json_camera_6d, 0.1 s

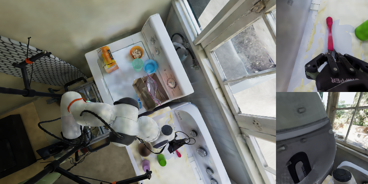R 270 409 1126, 26 50 83, -86 51 -4, 15. Camera 1171, 0 -8 -100
{"arm": {"position": [0.270, 0.409, 1.126], "rotation": [0.446, 0.699, -0.560, -0.857, 0.514, -0.041], "gripper": 0.015}}

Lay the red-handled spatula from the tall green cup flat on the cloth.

{"arm": {"position": [0.272, 0.410, 1.127], "rotation": [0.442, 0.699, -0.562, -0.858, 0.512, -0.037], "gripper": 0.000}}
